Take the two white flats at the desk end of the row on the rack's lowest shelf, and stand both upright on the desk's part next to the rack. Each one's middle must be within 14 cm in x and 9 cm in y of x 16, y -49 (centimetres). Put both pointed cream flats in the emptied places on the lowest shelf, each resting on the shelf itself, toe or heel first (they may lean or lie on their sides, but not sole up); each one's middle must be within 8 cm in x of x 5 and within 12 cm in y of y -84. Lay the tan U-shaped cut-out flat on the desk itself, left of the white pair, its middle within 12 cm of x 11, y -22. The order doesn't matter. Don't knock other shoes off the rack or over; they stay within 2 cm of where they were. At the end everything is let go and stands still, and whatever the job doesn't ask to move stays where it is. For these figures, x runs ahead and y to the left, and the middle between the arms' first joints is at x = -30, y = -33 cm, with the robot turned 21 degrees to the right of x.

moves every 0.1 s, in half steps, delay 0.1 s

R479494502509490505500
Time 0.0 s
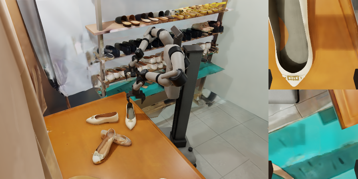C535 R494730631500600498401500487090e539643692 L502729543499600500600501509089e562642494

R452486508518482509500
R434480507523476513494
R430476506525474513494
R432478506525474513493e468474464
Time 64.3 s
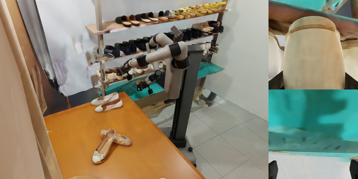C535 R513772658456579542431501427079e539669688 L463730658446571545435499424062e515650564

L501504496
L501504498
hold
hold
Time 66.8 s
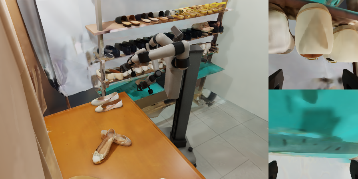C535 R514774659456580541432500427079e540669689 L472718652448572546434500425064e517639554

R525542552501498496500e506508502
R536548564e506510502
R539548571e508512500
R540544575501498498500e508512500
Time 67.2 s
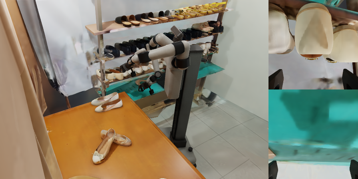C535 R519783672457580541433501426079e540671689 L472718652448572546434500425064e517639554

R540536575e508510500
R541530578502498501500e508510500
R538524575e508512500
R535516570503500503500e508510500
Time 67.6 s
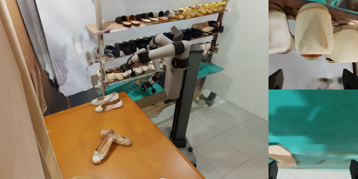C535 R524789685455580541433501426079e542673689 L472718652448572546434500425064e517639554

R527510561e506510500
R523506552503500503500e506508500
R517502538e504506499
R513502520501500502500e504504501
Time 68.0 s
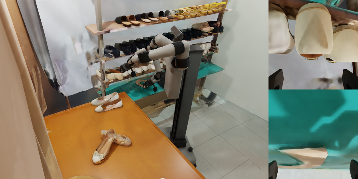C535 R529791698453578542433500426079e543674689 L472718652448572546434500425064e517639554

R506500510e502502501
R505500504
hold
hold
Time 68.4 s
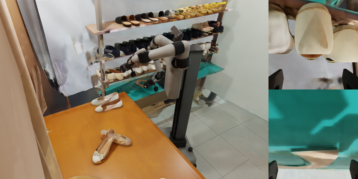C535 R531791699453577542433500426079e543675689 L472718652448572546434500425064e517639554

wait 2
R491506504498494499500
R484516506495488496500
R486516505497490497500
R490510497
R496506493
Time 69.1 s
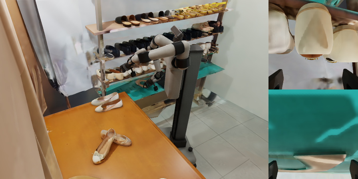C535 R529793701452578540437501423079e543675689 L472718652448572546434500425064e517639554

R497506489
R499504489498500499460
R496504491498500499460
R496504493498500499460
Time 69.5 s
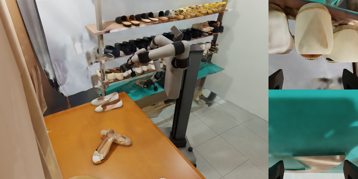C535 R529793701452578540437501423054e543675689 L472718652448572546434500425064e517639554

R498504493498498499460
R500504494498500499473
R500502494498500499490
R500502494
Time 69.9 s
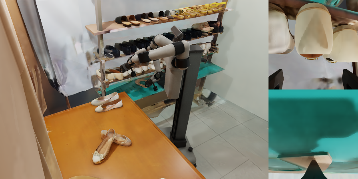C535 R528793701452578539437500422000e543675689 L472718652448572546434500425064e517639554

R499502496
R499502496
R495492495
R494482492
R482480481e504478509
R476482489e502482509
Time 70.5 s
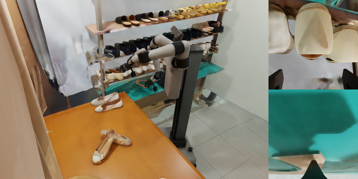C535 R527792696452580537438499422000e542674689 L472718652448572546434500425064e517639554

R474484497
R488488507
R489490501
R492492498
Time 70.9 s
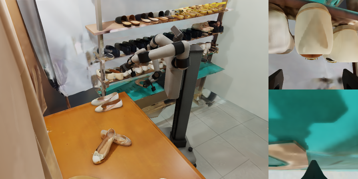C535 R523791695452579538437499422000e542672689 L472718652448572546434500425064e517639554

R489494495
R488494497
R494494500e508494508
R496494499e510494509
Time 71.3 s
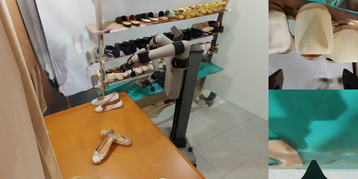C535 R520790692452579537438499422000e541671689 L472718652448572546434500425064e517639554

R496492507
R503494513
R501494511
R504494509
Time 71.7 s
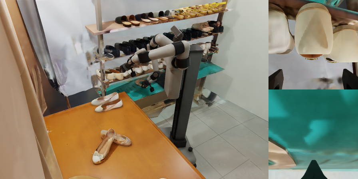C535 R518790691452579537437499422000e542671689 L472718652448572546434500425064e517639554

R504494509
R503494511
R503494511
R503494511
R504494509
R504496509
R501498504
hold
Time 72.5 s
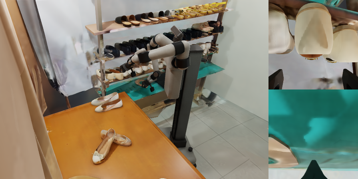C535 R519790692452579538437500422000e542671690 L472718652448572546434500425064e517639554

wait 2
R512502509501496498540
R524502519499494498540
R535504524497492495540
R540506528498492493540
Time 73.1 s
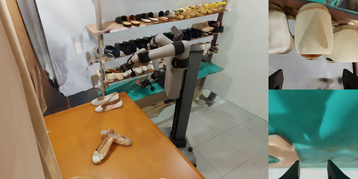C535 R522789694452580536440499420043e543670691 L472718652448572546434500425064e517639554

R537506523497492495536
R530504519497492495521
R523504513497494495506
R516508511
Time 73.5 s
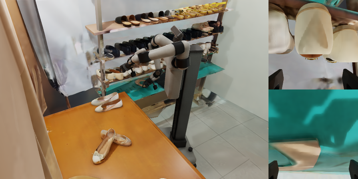C535 R527790698452582533443500418078e545669692 L472718652448572546434500425064e517639554

R514512508
R513514506498498499500e513510506
R506510502e511506505
R505510504
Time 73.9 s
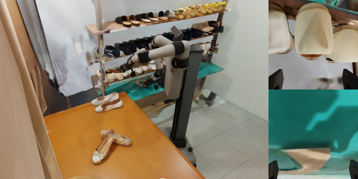C535 R529791699452582531445499417078e547670692 L472718652448572546434500425064e517639554

R509514505
R503514503
R498512499
R498510493
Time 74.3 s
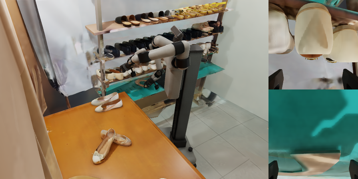C535 R530793701452582532445500416078e548671693 L472718652448572546434500425064e517639554

R498508491
R498506491
R498506493
R496506493
R496506493
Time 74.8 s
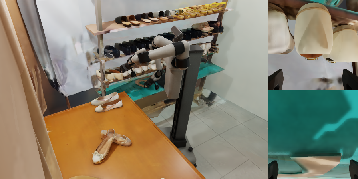C535 R530793701452582532445500417078e548672693 L472718652448572546434500425064e517639554

R498504493
hold
hold
hold
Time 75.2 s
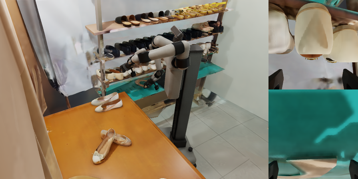C535 R530794700452582531445499417078e547672692 L472718652448572546434500425064e517639554

R500502500
R500504500
R500502500501500498460
R500502500501500498460
R501502498500500500460
R501502498500500500460
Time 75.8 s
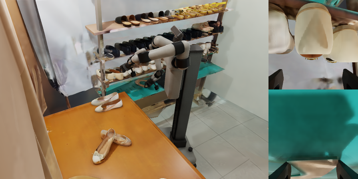C535 R530794701452582531445499417049e547672692 L472718652448572546434500425064e517639554

R501502498500500500460
R501502498500500500460
R494486486
R490472475
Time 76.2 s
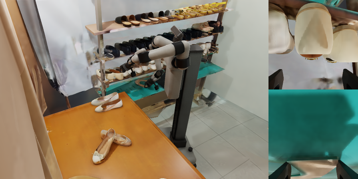C535 R530794700453582531445500417049e547672692 L472718652448572546434500425064e517639554

R481472464
R474478474
R477484479
R486492482
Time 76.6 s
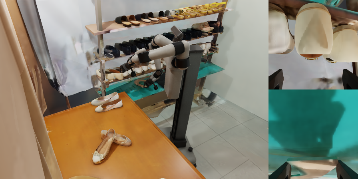C535 R527790694453582531444500417049e546669692 L472718652448572546434500425064e517639554

R489494480
R492492485
R492492485
R491494487
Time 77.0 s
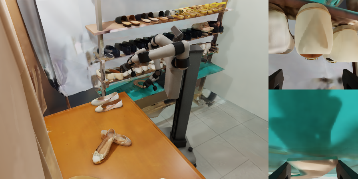C535 R525790691453583531444500417049e545668692 L472718652448572546434500425064e517639554

R492494490e509494507
R494494490e511494507
R497494497
R505494504
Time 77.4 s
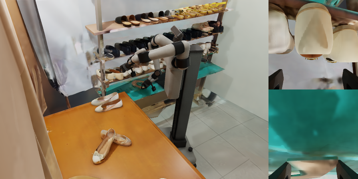C535 R521789687451582530445498416049e545668692 L472718652448572546434500425064e517639554

R504496501
R506496502
R505496504
R505496504
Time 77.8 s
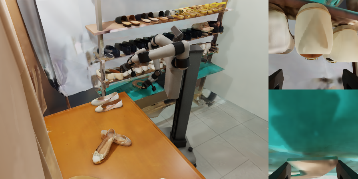C535 R522789687452582531445499417049e545668692 L472718652448572546434500425064e517639554

R503496503
R503496505
R503498505
R501498504
hold
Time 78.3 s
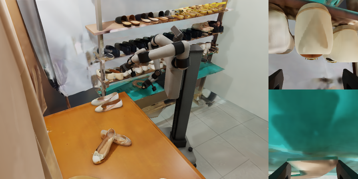C535 R522789687452582531445499416049e545668692 L472718652448572546434500425064e517638553

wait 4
R498496470500494500490 L510496472
R496492441500488500490 L519490445
R490492425498486501490 L520490433
R483486419495484503490 L515490431
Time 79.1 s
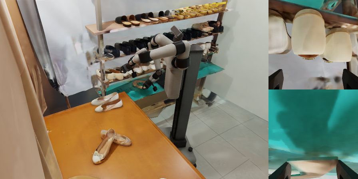C535 R524787682452582530449501414049e544667691 L475717645448572545434500425064e519636548

R488480424498482501490 L515486431500498500500
R493480426498480501490e498496499 L515486430
R492476425497478503490e505494505 L511484428500496500500
R498470431499476502490 L509484428501494498500
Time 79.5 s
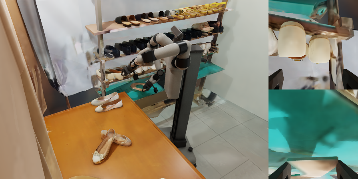C535 R521783666447582521462499408049e541667690 L477714631447573543436499423064e524630537

R511470443502476499490 L507484429
R504466439500476500490 L503486430501494498500
R493460428497474503490e508476508 L501486428499492498500
R496458431498474501490e517474515 L502484432501492498500
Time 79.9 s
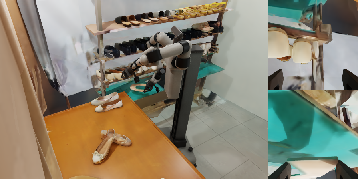C535 R524776654444582512479500402049e541663690 L478712616446574540440500420064e531625528

R504458449500478500490 L501484430501492498500
R506458456502480499490 L501488428499492496500
R495452449499480502490 L501486430499494496500
R490448445499482502490e520468512 L501486430499492496500
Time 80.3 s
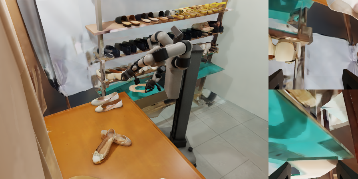C535 R525768642444583502495499400049e543658692 L477709601444575537445500416064e539620521

R495448451500484500490e529466516 L503488428499492498500
R495448457500486500490 L503488430499492496500
R498450460502486501490 L503488430499492496500
R489444456499486502490 L501484430501492498500
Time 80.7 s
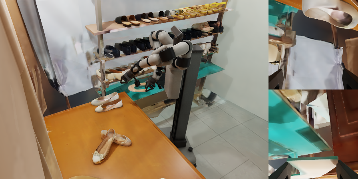C535 R525757631444583495508499400049e546651693 L477706587444576532450500413064e548617515

R492444454499486502490e523470508 L501486430501492496500
R492448454499486502490e521476508 L501488430499492496500
R492450452500486500490 L498486431499492498500
R492452452500486500490 L499488427499492498500
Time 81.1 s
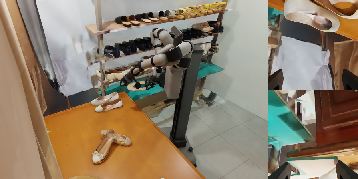C535 R525745620445583487520499402049e548645694 L477703571444578528457501410064e557614511

R488456445499486502490 L499488427499492498500
R489464441501486502490 L497486427499492498500
R487466432499484502490 L497486427499492498500
R490474425498484499490 L499486427499492498500
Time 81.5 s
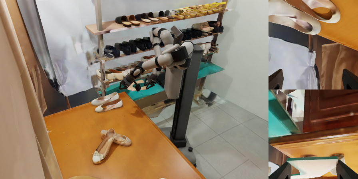C535 R523738611446582484528500404049e546644693 L476701558443579524462501408064e564613509

R490484425498484499490 L499488427499492496500
R493488421498484499490 L499488427499492498500
R496496418496484499490 L499488427499492498500
R494502417496486499490 L501488428499492496500
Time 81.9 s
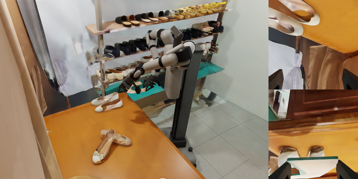C535 R520734597447582478538500407049e536650688 L475698543444580520468501405064e569613508

R495506422499486498490e434536445 L499488429499492498500
R495508422501486498490e436530437 L499486429499494498500
R487502418498486501490 L499486429499494496500
R485502417498488501490 L497486429499492498500
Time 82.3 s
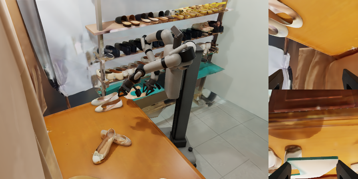C535 R519736583450582473546499411049e525658678 L475696529445582516474501403064e573613507

R494510424498488499490 L496486432499492498496
R495514422499490498490 L498486431499492498500
R493514421499492498490e463528430 L498486431499492498500
R493514419498492499490e468526429 L501490442501494498500
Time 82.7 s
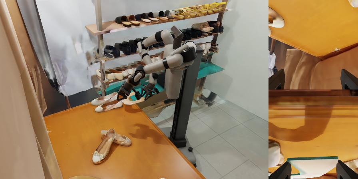C535 R516738569452582470552500415049e517665667 L474693514445583511480500402060e574613507

R491514419498492499490 L500492454501496498500
R489514420496494499490 L500498461501496496500
R494520424 L502502478
R496522424499496498490 L501502496
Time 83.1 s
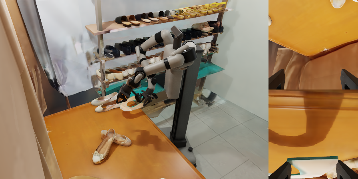C535 R513742555452582468555500417049e513670654 L473690504445583508485499401060e574613506

R493518421 L502504509
R493524426497496497490 L502504509
R498534431497496497490 L500504508
R503540445 L500504508
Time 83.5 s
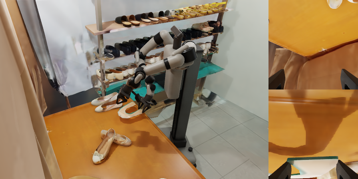C535 R511748542453582468557500418049e512677642 L473690503445583508486499401060e574613506

R504540454 L500504506e503510490
R506538464 L501502502e505510489
R505538472 L505504497
R509522482e503506480 L507506489
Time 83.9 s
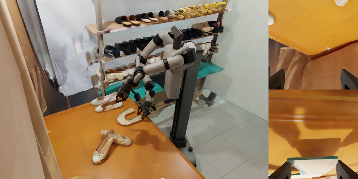C535 R510757536453582468557500418049e513683635 L473690505445583510483501401060e574614505

R508504486e499498487 L497496495
R505496491499498498519 L496494499
R503494490499498498519
R503496490499498498517
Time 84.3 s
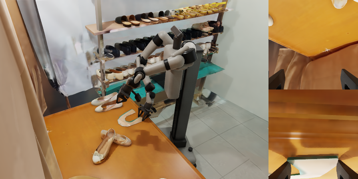C535 R511760535453582467557500418057e514684634 L474691504445583510484501401060e574614505

R505496491
R502496494
hold
hold
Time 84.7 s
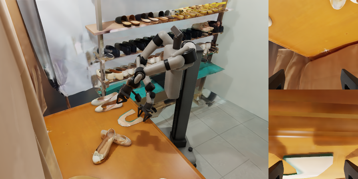C535 R511759534454583467558499418066e514683633 L474691504445583509484501401060e574614505

R499480502
R501468504
R499462504
R495484511
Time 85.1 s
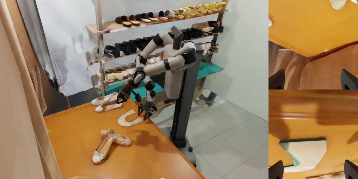C535 R512754533455582465559497419066e513682634 L474691504445583509484501401060e574614505

R494490515
R494488513
R495484509
R495488509
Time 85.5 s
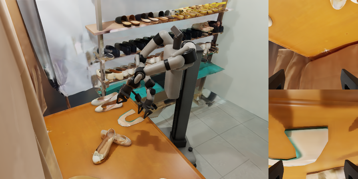C535 R512751534455582465559498419066e512680635 L474691504445583509484501401060e574614505

R497492510 Le503508490
R495492509 Le503510490
R495492509 L502506499
R495490509 L504508495
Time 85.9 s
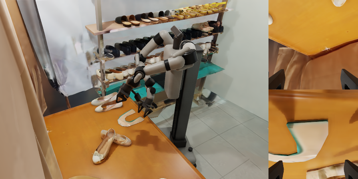C535 R512748534455582465559498419066e512678636 L474691504446583509484501401060e575615504

R495496509 L496498499
R496500507 L496496501
R496502507 L498496501
R496502507
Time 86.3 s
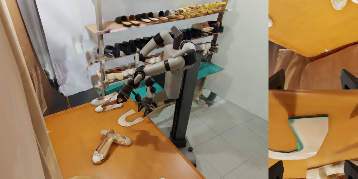C535 R512747534455582465559498419066e511678636 L474691504445583509484501401060e575615504

R496502507
R496502507
R496502505
hold
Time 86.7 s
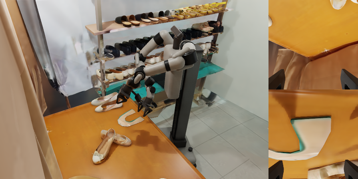C535 R511748535455583466558498419066e511678636 L474691504445583509484501401060e575616504

hold
hold
hold
hold
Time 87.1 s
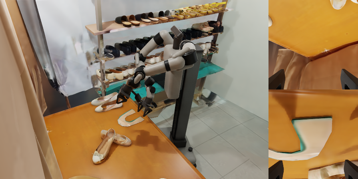C535 R511748535455583466558499419066e511678636 L474691504445583509484501401060e575616504

hold
hold
hold
hold
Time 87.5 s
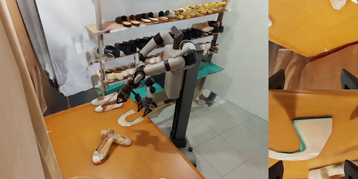C535 R511748535455583466558499419066e511678636 L474691504445583509484501401060e575616504

hold
hold
hold
hold
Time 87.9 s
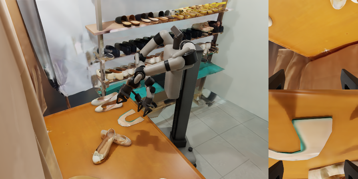C535 R511748535455583466558499419066e511678636 L474691504445583509484501401060e575616504

done
